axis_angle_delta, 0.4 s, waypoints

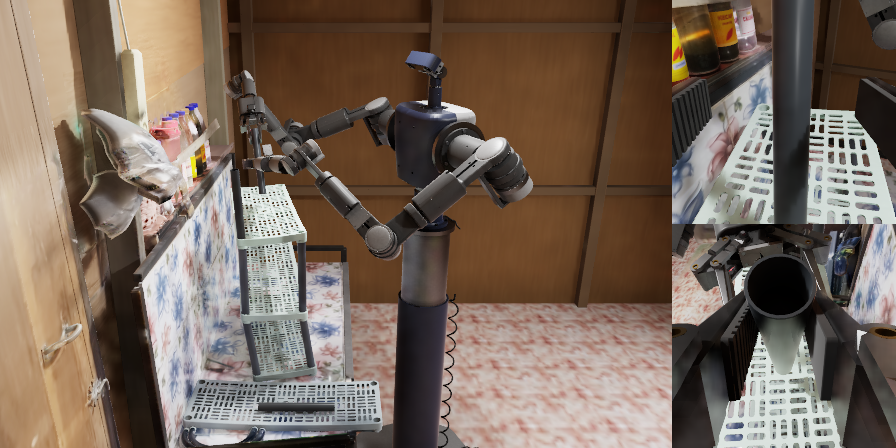R 535 -225 693, 13 86 -49, 98 -19 -8, 23. L 538 -174 628, 4 -98 -19, -100 -4 0, 73. Camera 943 1676 1097, -32 -88 -34, -94 34 0

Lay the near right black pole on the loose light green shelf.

right position: -0.2 1.8 0.2; rotation: 0.01 -0.39 0.92 0.4; gripper: 0.0
left position: 0.1 0.2 0.0; rotation: 0.96 -0.29 -0.03 0.5; gripper: 7.5
